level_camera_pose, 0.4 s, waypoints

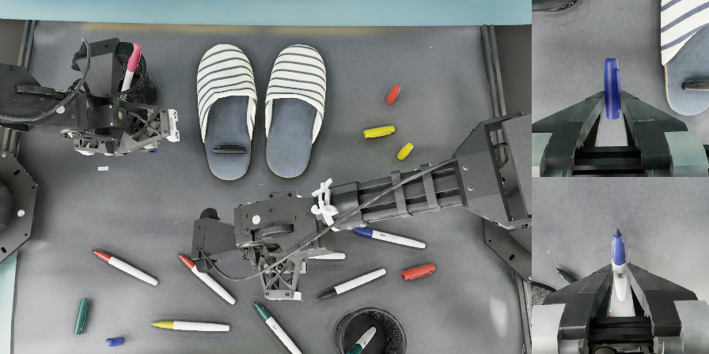R 48 751 94, 33 94 -4, 5 2 100, 10. L -192 715 273, 21 95 21, 97 -23 6, 11. Camera 784, -1 96 28, 100 1 0
R512688273533594496505502600010 L452679318521595521597477506011

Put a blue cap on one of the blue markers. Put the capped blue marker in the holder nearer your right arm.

R511673271506600495498505600000 L457660307553583519582456463000
